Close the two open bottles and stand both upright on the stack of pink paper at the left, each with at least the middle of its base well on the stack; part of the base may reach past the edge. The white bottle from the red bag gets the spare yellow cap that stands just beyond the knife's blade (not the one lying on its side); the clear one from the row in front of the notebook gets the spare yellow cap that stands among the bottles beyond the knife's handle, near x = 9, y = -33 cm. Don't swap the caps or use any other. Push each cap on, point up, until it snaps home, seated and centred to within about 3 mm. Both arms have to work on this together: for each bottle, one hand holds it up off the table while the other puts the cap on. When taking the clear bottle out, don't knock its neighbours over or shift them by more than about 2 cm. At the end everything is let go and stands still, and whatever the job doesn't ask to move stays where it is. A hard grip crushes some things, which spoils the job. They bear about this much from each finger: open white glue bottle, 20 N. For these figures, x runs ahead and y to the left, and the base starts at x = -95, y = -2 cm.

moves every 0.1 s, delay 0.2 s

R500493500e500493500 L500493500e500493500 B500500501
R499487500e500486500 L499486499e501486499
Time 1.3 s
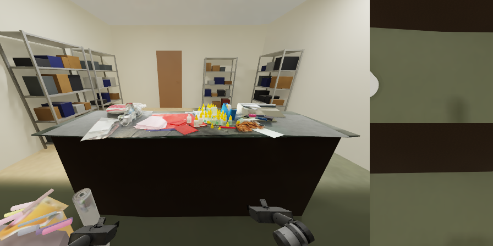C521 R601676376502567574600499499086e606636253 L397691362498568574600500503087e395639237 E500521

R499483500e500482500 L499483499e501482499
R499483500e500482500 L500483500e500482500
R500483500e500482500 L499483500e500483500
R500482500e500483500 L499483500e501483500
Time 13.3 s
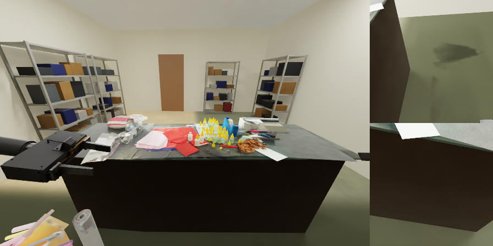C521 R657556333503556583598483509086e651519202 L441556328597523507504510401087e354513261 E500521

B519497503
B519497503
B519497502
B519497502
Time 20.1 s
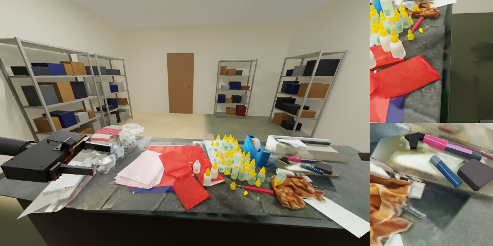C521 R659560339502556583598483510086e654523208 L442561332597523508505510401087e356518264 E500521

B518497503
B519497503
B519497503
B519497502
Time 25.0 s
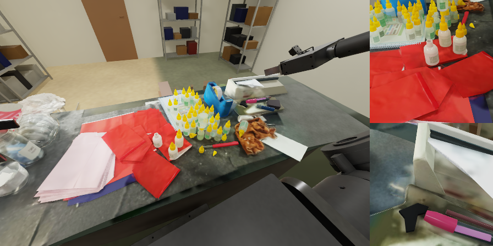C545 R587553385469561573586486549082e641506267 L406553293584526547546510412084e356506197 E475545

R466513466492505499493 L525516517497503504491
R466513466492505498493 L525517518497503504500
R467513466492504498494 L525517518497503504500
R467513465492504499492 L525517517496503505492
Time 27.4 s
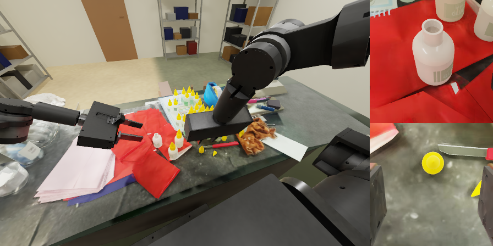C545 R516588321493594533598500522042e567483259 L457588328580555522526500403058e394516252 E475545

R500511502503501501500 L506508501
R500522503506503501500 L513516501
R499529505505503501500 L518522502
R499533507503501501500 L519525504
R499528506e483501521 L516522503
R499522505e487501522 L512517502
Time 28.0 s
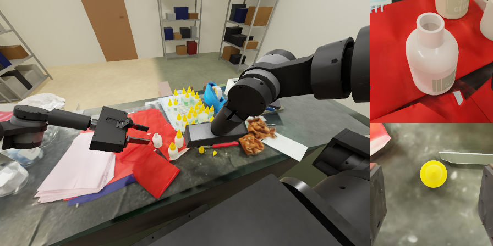C545 R516600323492592540598500519042e562485259 L464597330580555522526500403057e396519254 E475545

R500517504 L509512502
R500513502 L507509502
R499511502 L507509502
R499511502 L507509501
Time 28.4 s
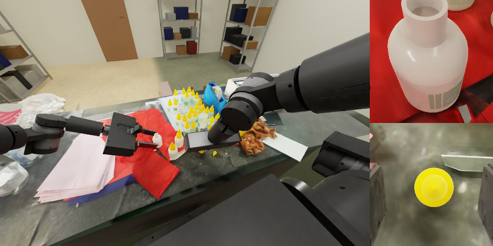C545 R515608325492591540598501519042e556486265 L469603331580555522526500403057e398524257 E475545

R500506502e497500511 L503505500
Re501498508
hold
hold
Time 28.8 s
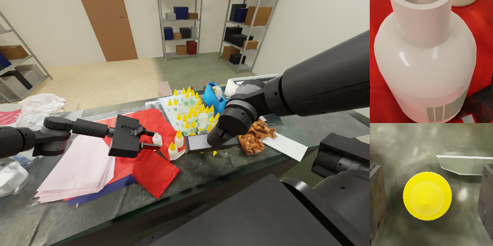C545 R516611326493592540598500518042e554487268 L470605331580555521526500403057e399525258 E475545

hold
R498499500
R497498501
R499499501500500500495 L500500500500499500495
R500500500500500500495 L501500500500499500495
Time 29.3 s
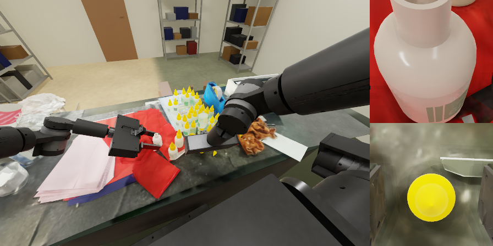C545 R515610326492592540598500519042e554486269 L470605331580555521526500403057e399525258 E475545

R500500500500500500494 L500500500500500500494
R500500500500500500494 L500500500500500499494
R500500500500500500494 L500500500500500500494
R500500500500500500494 L500500500500500500494
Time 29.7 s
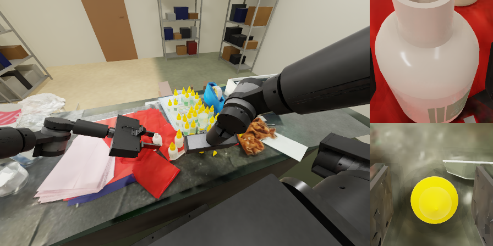C545 R515610326492592540598500519034e554486269 L470605331580555522526500404050e399525258 E475545

R500499500500500500494 L500499500500500500494
R500499500500500500494 L500499500500500500494
R500500500500500500494 L500500500500500500494
R500500500500500500494 L500500500500500500494
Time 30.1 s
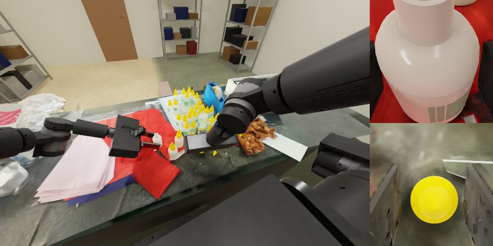C545 R515611326492592540598500519025e554486269 L470605331580555522526501404042e399526258 E475545

R500500500500500500494 L500500500500500500494
R500500500501500500494 L500500500500500500494
R500500500500500500495 L500500500500500500495
R500499500500500500495
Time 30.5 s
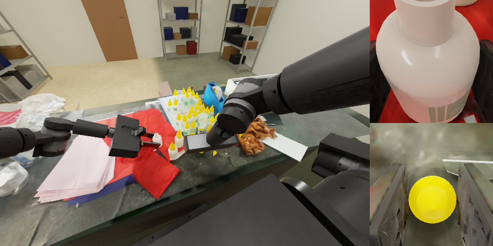C545 R515610326492591540598500519021e554486269 L470605331580555522526501403037e399525258 E475545

R500499500500500500507
L500500500500500500507
hold
hold
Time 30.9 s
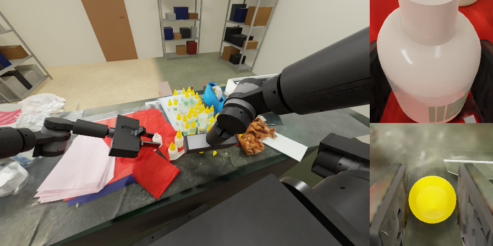C545 R515610326492591540598500519021e554486268 L470605331580555522526501403036e399525258 E475545

R501492498 L500491500
R501483496 L500481500
R500476494 L500472500
R500472493 L500467500
R501463492e531490492 L500458500
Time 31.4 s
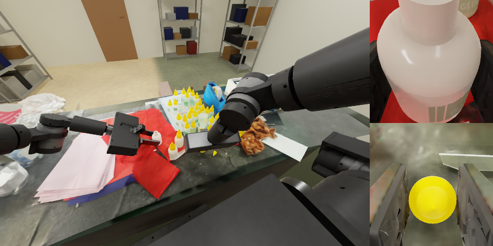C545 R515605324493592539598500518021e560485266 L470598331580555522526500404036e400521256 E475545

R501456490e535491492 L501452500
R500453488501497500500 L516462493
R498452487500495500500 L530474485
R497451487500492500500 L539489480e508484488
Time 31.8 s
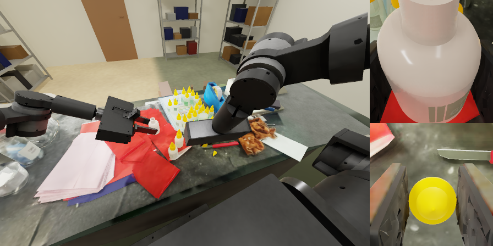C545 R516587320492592539598500520021e572482261 L473580330580555523527501404036e402513251 E475545

R496451486500489500500 L543501479e507490492
R488457484500489500500 L540503480
R482462483500491500500 L537503481
R474480485500495500500 L528503486
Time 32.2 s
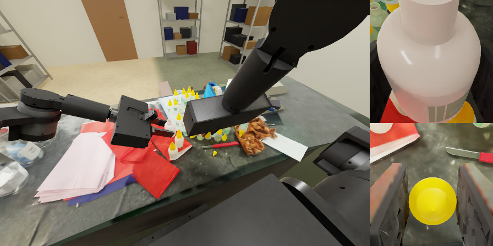C545 R513567314487592538594499534021e581481258 L491578322580555522527500404036e407507248 E475545

R469497487 L520502490
R478501500 L510501495
R488500513 L502500499e492503502
R495500509 Le492503502
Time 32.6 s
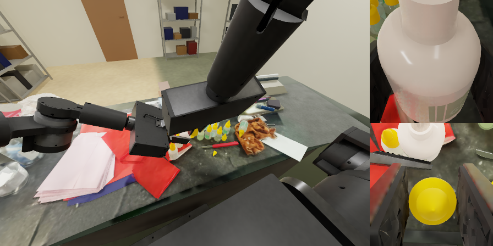C545 R502562309485591538592499538021e578481258 L500580317581555522526500403036e410506247 E475545

hold
hold
hold
hold
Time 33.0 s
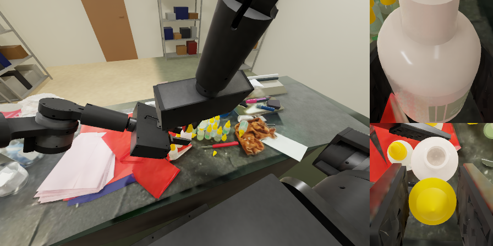C545 R500561312485592537593500538021e575481260 L500580317580555522526500404036e408506247 E475545

hold
R499501503500500500505
R499503507
R498503508
R498503508
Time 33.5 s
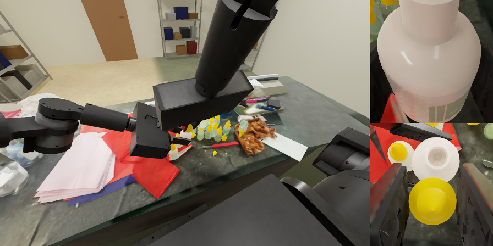C545 R500562313485591537592500538020e575481261 L500580317580555522526500404036e408506247 E475545

R498503508
R498503508
R499504506
R499505504
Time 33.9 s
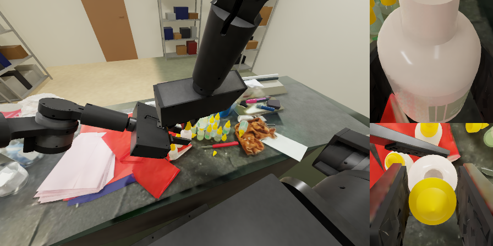C545 R499563316485592537592500538020e573481263 L500580317580555522526500404036e408506247 E475545

R499506502
R500507501e500499507
R500506500e501499507
R500506500
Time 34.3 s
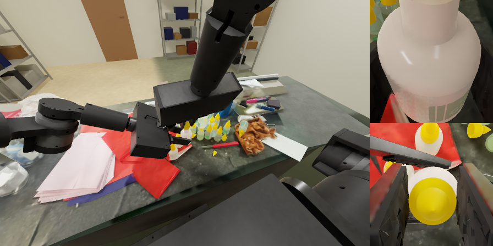C545 R499566318485591538592499538020e572481264 L500580317580555522526500404036e408506247 E475545

R500506500
R500506500
R500507500
R500507500
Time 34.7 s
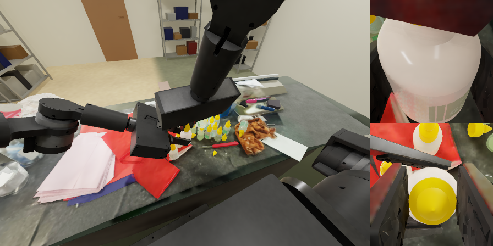C545 R499568318485591538592499539020e572480266 L500580317580555522526500404036e408506247 E475545

R500506500
R500506500
R501504500
hold
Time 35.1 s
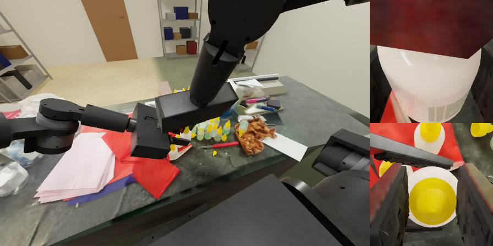C545 R498570318484591538592500539020e572481266 L499581317580556522527500404036e408507247 E475545

hold
hold
R500502499
R500503499
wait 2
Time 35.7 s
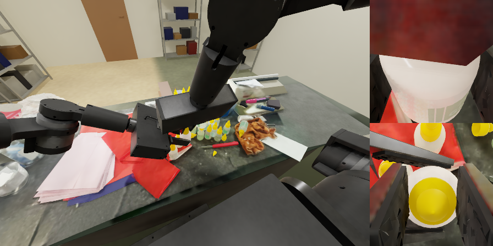C545 R498571318484591538592500539020e571481266 L499581317580556522527500404036e408507247 E475545

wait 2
R501496500
R501491500
R500495500
hold
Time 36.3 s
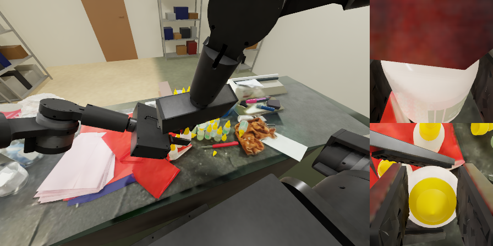C545 R499570318485591538592500538020e571481266 L500580317580555522526500404036e408507247 E475545

hold
hold
R500499500
R500498500
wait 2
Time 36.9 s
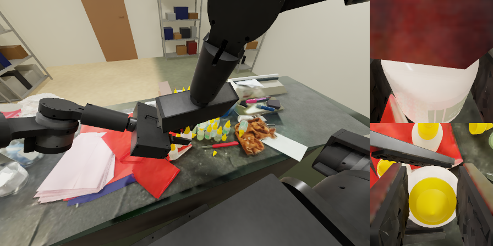C545 R499570318485591538592499538020e572481266 L500580317581555522526500404036e408506247 E475545

hold
hold
R500498500
R500497500
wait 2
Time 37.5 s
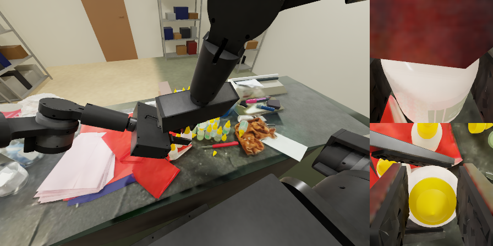C545 R499570318485592537592499538020e572481266 L500579317581555522526500403036e408506247 E475545

hold
hold
R500499500500500500514
R500500500500500500511
hold
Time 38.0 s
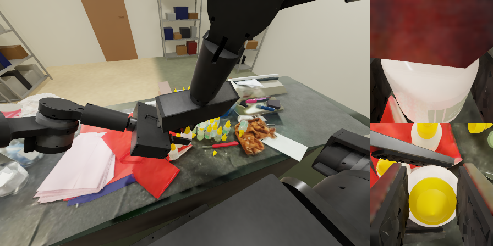C545 R499570318485592537592499538029e572481266 L500579317580555522526500404036e408506247 E475545

hold
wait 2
R500493500
R500486500
R500476500
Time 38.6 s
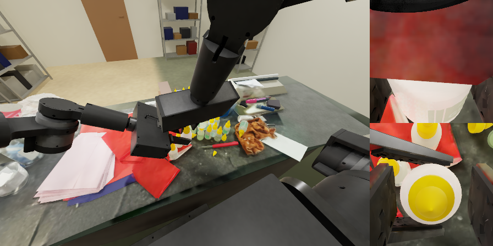C545 R499568318485592537592499538032e572480266 L500579317580555522526500404036e408506247 E475545

R501468501
R504481509496506500500 Le493503502
R507496516492511500500 Le492503502
R509504520490513500504 L491499498
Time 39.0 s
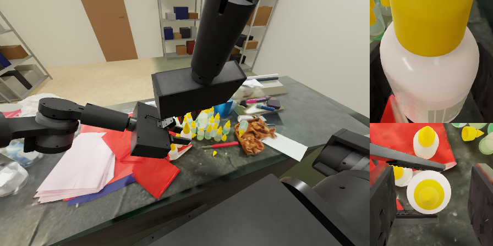C545 R499558319486592536594501535032e573480268 L500580317580555522526500403036e407506247 E475545

R511508523489515500500 L483499496
R511509523489515500500 L470498493
R510509523489515501500 L458498490
R510509523489515501500 L451499496500498499500
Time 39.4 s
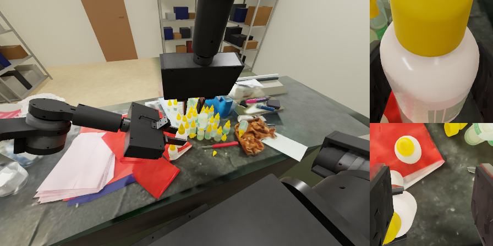C545 R504560329493597523599504514035e569481279 L492579315580555522526500404036e401506245 E475545

R510509523489515500500 L448501501500496499500
R510509522489514500505 L449502504500496500500
R510509523489514500505 L449503505500496501500
R510509523489515500500 L448504505500496500500
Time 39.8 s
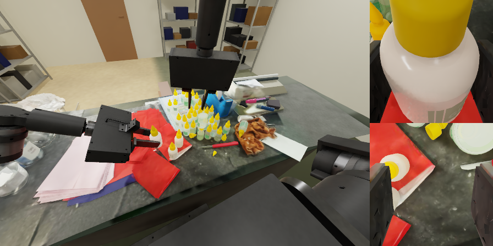C545 R508564339496600508599505491038e566484293 L471580314580555525531500405036e388505239 E475545

R510509523489515501500 L448504506500496500500
R510511520489514501500 L448504505500496500500
R510513517489514500500 L448504505500497500500
R512522513493508500500 L449505505500497501500
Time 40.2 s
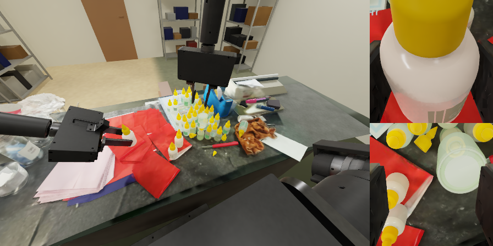C545 R512568349495600493595502468039e565490307 L448581316578554530536500407036e378506234 E475545

R514531511498503500500 L449506505500496501500
R512527507 L450511504499496500500
R509521504 L451516502499496500500
R505511501 L462527499
